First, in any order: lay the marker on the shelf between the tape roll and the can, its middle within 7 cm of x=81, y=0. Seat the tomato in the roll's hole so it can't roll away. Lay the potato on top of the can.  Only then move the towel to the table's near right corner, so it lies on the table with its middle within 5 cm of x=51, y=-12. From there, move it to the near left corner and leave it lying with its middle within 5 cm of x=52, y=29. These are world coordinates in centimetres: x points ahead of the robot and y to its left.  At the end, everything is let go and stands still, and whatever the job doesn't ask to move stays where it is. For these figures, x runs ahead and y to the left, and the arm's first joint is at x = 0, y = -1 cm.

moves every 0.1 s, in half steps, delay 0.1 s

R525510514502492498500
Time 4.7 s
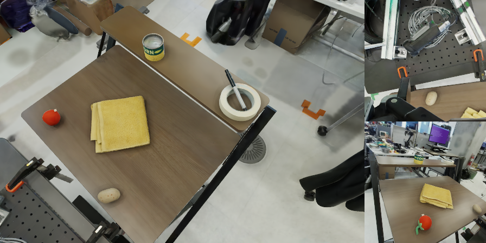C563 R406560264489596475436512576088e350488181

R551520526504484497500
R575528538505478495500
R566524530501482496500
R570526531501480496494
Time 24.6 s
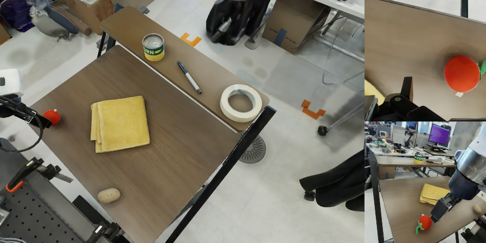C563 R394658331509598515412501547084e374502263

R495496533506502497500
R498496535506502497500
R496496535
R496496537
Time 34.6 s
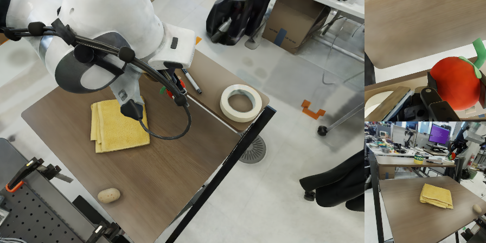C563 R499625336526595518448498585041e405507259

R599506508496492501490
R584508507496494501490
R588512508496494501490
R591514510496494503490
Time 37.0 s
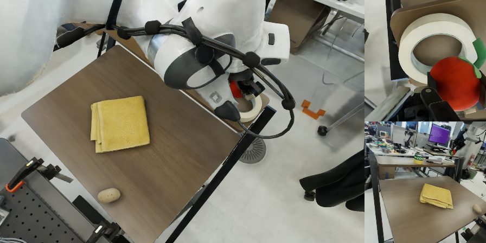C563 R537623336526595520439500579041e426527259

R504504501
hold
hold
hold
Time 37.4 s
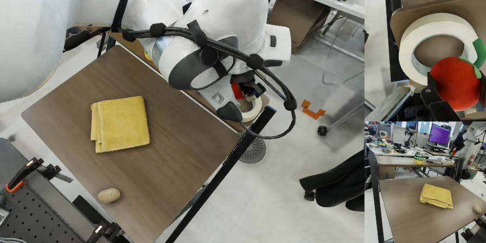C563 R538625336525595519439500579041e427529260

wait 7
R512520502
R523536506
R532548511
R532542513
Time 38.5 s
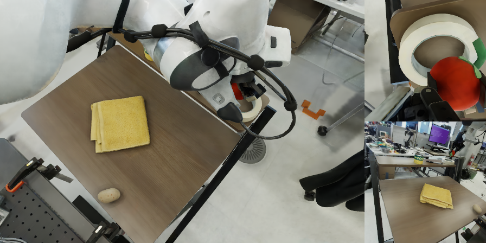C563 R538626336525595519439500579041e428531260

R531542513
R525536514
R520532513
R516530512
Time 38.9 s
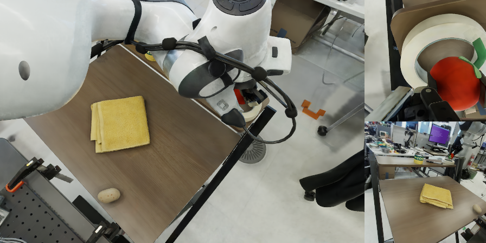C563 R541632337525595519439500579041e430537260

R516526512
R514524510
R514518510
R514516510
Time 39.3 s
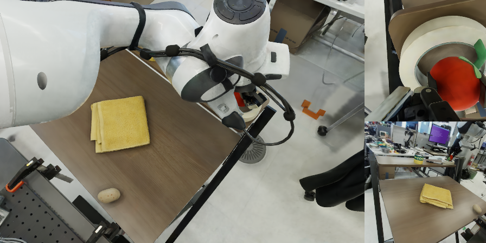C563 R542636337525595519439500579041e431540261

R514516510
R511514508
R511512508
R509508509502500498526
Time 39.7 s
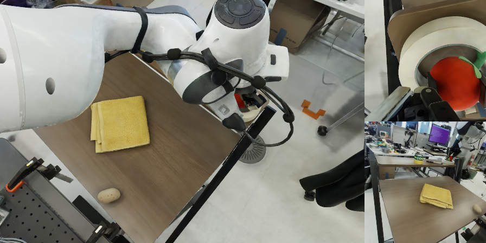C563 R542638337525595519439500579041e432542261

R509506509502500498526
R509504507502500498526
R509504507502500498518
R509504505502500498510
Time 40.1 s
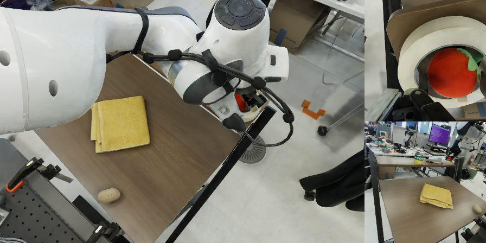C563 R543638338525595519439500579061e432543261

R507504505
R505502503
hold
hold
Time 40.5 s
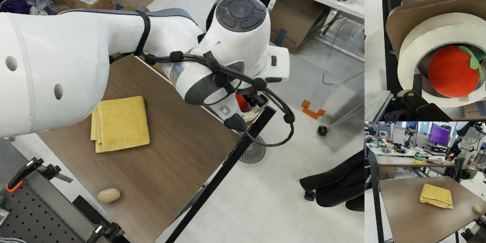C563 R543639338525595519439500579066e433544261

hold
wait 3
R484458488
R468416477
R441410461498504502500
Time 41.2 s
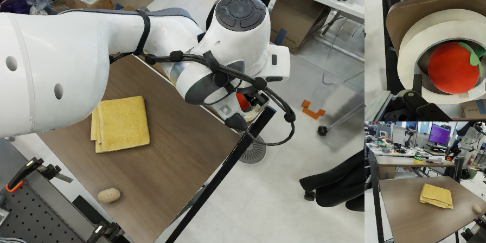C563 R544637339526594520439500579066e432543261

R412418445495506505500
R392440432493508507500
R380470422491510508500
R377490415491512508500
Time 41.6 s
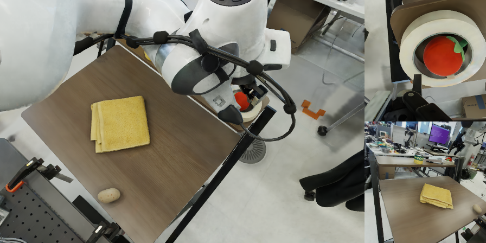C563 R538626336527594520440500580066e428530259

R378502410491514508500
R402500423493512505500
R405502424493510505500
R404504422494510503500
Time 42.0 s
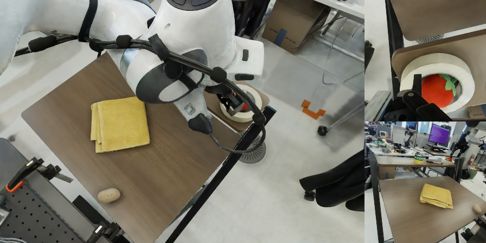C563 R525627329525596516443501582066e420518258

R398508419494510503500
R416504431494510503500
R412506431494510503500
R412508429494510503500
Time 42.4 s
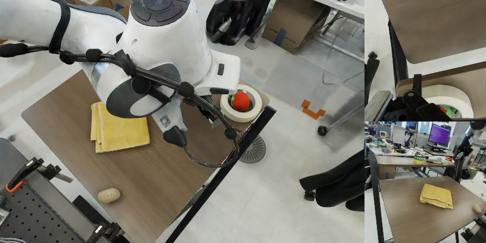C563 R515630323524596513446502584066e415511256

R405514424494512503500
R420508434496510503500
R418510432496510503500
R416512431496510503500
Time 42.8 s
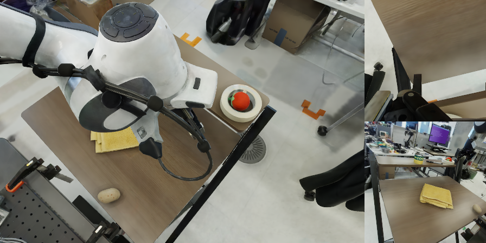C563 R505634317524597510449504586066e410507256

R409516426494510503500
R425510435496508503500
R423510436496510503500
R420512434496510503500
